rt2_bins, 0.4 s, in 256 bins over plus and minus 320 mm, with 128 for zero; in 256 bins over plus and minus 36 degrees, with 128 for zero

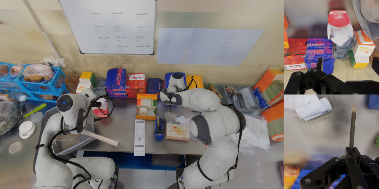R 531 -172 133, -2 -1 -100, -7 100 -1, 7. L 352 364 398, 51 3 -86, -1 100 3, 88. Camera -141 23 1230, 57 3 -82, 4 -100 -1

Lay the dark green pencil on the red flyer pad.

0 101 69 115 127 128 142 255 128 128 128 128 128 128 0
